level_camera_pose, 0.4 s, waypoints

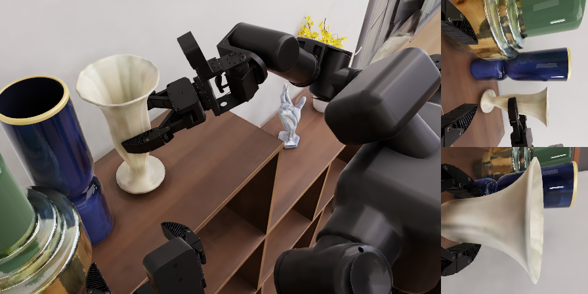R -184 538 540, -91 27 -32, -33 0 94, 74. L -138 540 306, -58 27 77, 80 2 60, 105. Camera 1077, 0 73 68, 100 0 0
R454634385409527468467500594074 L466635327442527577580502560105

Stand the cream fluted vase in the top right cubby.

R454633385409526468467500594033
